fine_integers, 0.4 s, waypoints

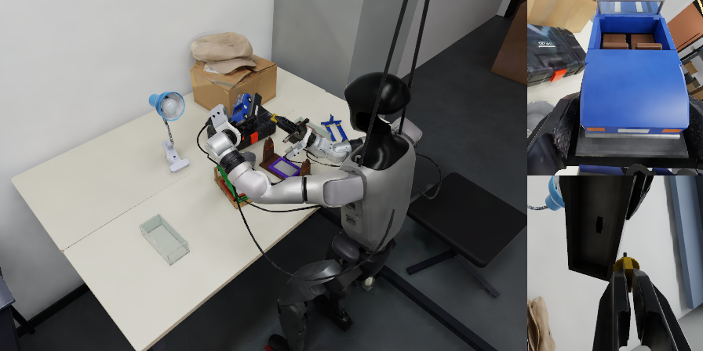R 345 -2 229, 66 51 55, -60 -8 80, 5. L 389 84 236, 32 -93 -19, -64 -36 68, 70. Camera -321 718 961, 50 -50 -71, -70 -71 0
34502,-216,22893,3401,10920,17435,544,38949,8350,23647,17911,-4267,8155,7021

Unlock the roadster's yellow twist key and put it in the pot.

37443,1391,18044,4475,15220,13753,0,42632,18274,19421,21531,-3782,11973,2868
